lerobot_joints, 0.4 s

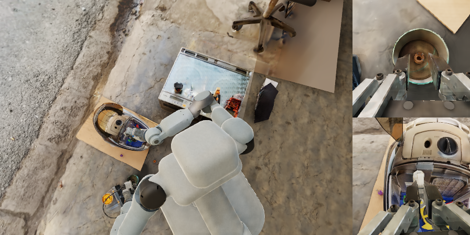R joints -13 84 -65 95 81 -25 52, 391 263 265, 50 51 -70, 72 -69 0, 8. L joints 123 -35 -19 -92 -45 -10 -5, 114 415 51, 53 -9 -85, -18 -98 0, 25. Camera 23 89 1531, 23 -13 -96, -49 -87 0
{"right_j1.pos": -13.3, "right_j2.pos": 84.1, "right_j3.pos": -65.3, "right_j4.pos": 94.5, "right_j5.pos": 81.1, "right_j6.pos": -25.3, "right_j7.pos": 52.2, "right_grip.pos": 8, "left_j1.pos": 122.9, "left_j2.pos": -34.7, "left_j3.pos": -18.7, "left_j4.pos": -92.5, "left_j5.pos": -45.4, "left_j6.pos": -10.0, "left_j7.pos": -5.3, "left_grip.pos": 24}

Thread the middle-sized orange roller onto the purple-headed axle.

{"right_j1.pos": -13.3, "right_j2.pos": 84.1, "right_j3.pos": -65.3, "right_j4.pos": 94.5, "right_j5.pos": 81.1, "right_j6.pos": -25.3, "right_j7.pos": 52.2, "right_grip.pos": 0, "left_j1.pos": 130.9, "left_j2.pos": -30.7, "left_j3.pos": -20.7, "left_j4.pos": -98.1, "left_j5.pos": -40.6, "left_j6.pos": -14.8, "left_j7.pos": -5.6, "left_grip.pos": 25}
